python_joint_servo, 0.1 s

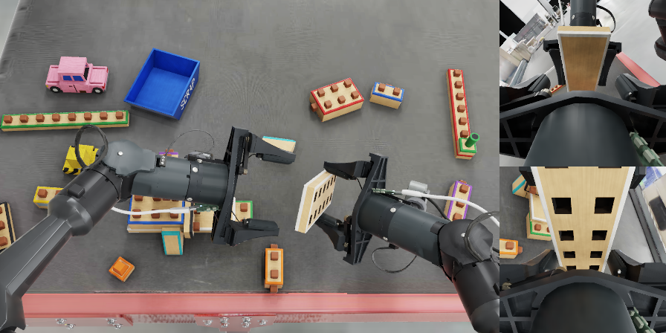R joints -3 63 -37 68 41 42, 291 -158 180, 61 60 -53, 75 -20 63, 63. L joints -25 97 -72 -82 60 -37, 270 -73 231, -4 -96 -28, -76 21 -61, 85. Camera -6 -4 840, 46 -5 -88, -4 -100 3
right.servo_j([-0.045, 1.095, -0.650, 1.185, 0.712, 0.737])
right.gripper.move(0.063)
left.servo_j([-0.441, 1.685, -1.262, -1.430, 1.053, -0.640])
left.gripper.move(0.085)

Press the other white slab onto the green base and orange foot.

right.servo_j([-0.050, 1.093, -0.652, 1.226, 0.761, 0.729])
right.gripper.move(0.023)
left.servo_j([-0.444, 1.678, -1.257, -1.429, 1.051, -0.639])
left.gripper.move(0.086)
